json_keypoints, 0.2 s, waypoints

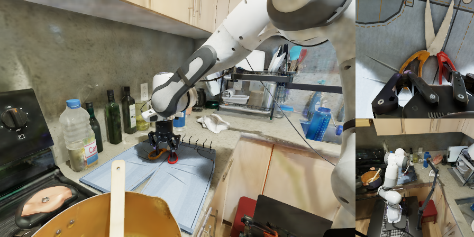R 580 -170 24, 0 0 -100, -97 -26 0, 62. Camera 201 372 432, 47 -81 -34, -86 -51 1
{"arm": {"points": [580.1, -170.4, 144.3, 619.7, -159.5, 24.4, 540.9, -180.4, 24.2]}}

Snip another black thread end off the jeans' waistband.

{"arm": {"points": [580.3, -174.5, 145.1, 620.1, -163.8, 25.2, 540.9, -184.7, 25.1]}}
